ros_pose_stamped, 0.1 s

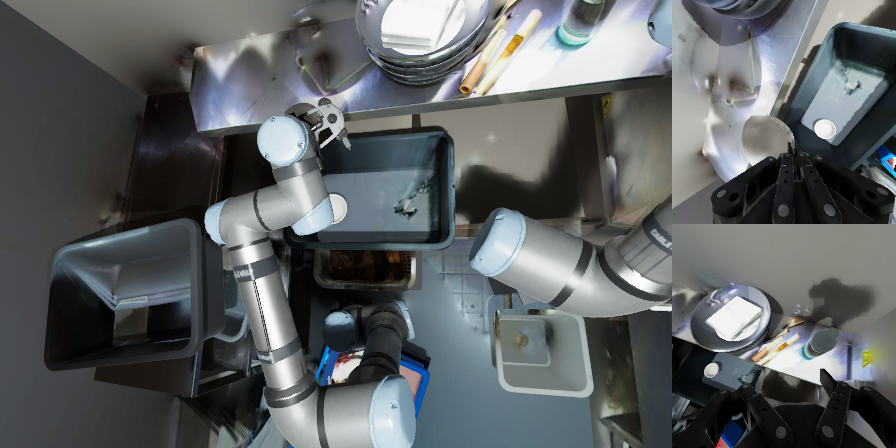R 371 -362 721, 50 0 -87, -2 -100 -1, 87. L 438 163 506, 48 8 -87, -86 -14 -49, 4. Camera -3 -1 1206, 29 21 -93, -27 -92 -29
right_pose: {position: {x: 0.3710, y: -0.3622, z: 0.7205}, orientation: {x: -0.967, y: 0.009, z: -0.256, w: 0.001}}
right_gripper: {position: 0.0875}
left_pose: {position: {x: 0.4378, y: 0.1632, z: 0.5062}, orientation: {x: -0.737, y: 0.627, z: -0.164, w: 0.191}}
left_gripper: {position: 0.0037}

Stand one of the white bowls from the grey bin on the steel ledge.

left_pose: {position: {x: 0.5410, y: 0.1594, z: 0.5228}, orientation: {x: -0.696, y: 0.671, z: -0.178, w: 0.184}}
left_gripper: {position: 0.0001}
